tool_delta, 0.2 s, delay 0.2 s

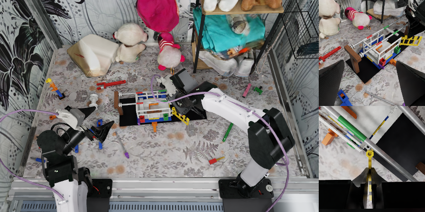R 48 852 455, -36 86 35, 70 0 71, 5. L -230 731 372, 63 -2 78, 78 0 -63, 89. Camera 963, -3 87 49, 100 3 0

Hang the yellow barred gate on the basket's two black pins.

R510496500500501500495 L500500500500500500501
